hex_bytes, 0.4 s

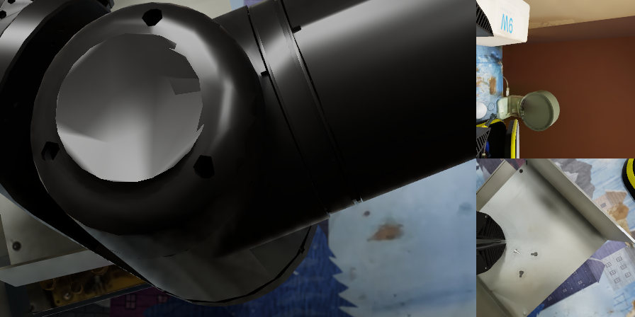R -112 747 137, -1 100 0, 86 1 -51, 4. L -266 641 298, 8 28 96, 100 0 -9, 94. Camera 854, -4 98 17, 100 4 0

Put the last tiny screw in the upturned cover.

802800828800800800FFF800800800800800800000
